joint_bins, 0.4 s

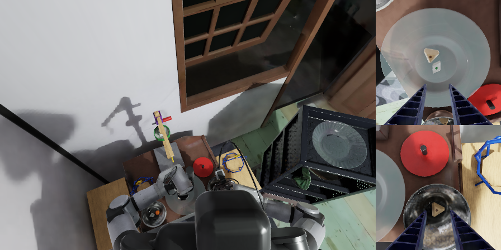R joints -26 -42 62 -111 -10 63 -34, 316 -109 87, 47 17 -86, 34 -94 0, 39. L joints -38 31 -54 -97 41 86 -64, 290 87 90, 1 1 -100, 100 4 1, 38. Camera 48 59 1342, 46 -1 -89, -4 -100 -1

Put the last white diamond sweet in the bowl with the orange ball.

128 128 128 128 128 128 128 100 132 121 122 151 121 109 136 94
